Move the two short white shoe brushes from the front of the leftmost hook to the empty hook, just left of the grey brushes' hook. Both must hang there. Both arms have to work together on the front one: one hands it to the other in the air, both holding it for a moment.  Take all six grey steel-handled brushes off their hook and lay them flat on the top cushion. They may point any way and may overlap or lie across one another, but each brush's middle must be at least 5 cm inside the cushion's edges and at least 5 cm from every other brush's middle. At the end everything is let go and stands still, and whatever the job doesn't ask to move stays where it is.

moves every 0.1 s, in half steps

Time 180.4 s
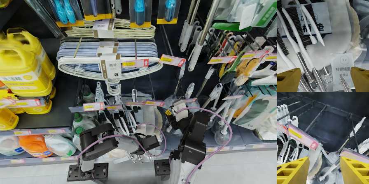C555 R542665344474535590590476536046 L503743338500579561600501498074

done
